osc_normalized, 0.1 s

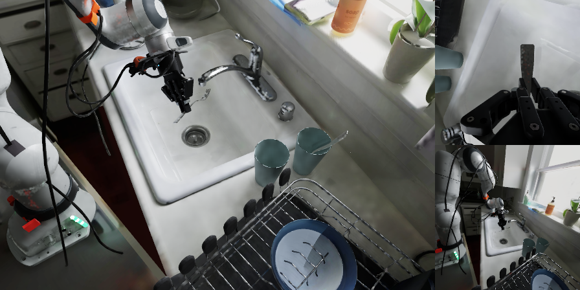R 425 -3 251, -19 -65 -74, -23 76 -61, 15. Camera 64 -514 932, 40 41 -82, 72 -70 0

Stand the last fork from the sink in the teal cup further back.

[0.016, -0.141, 0.100, -0.090, 0.076, 0.101, 0.99]
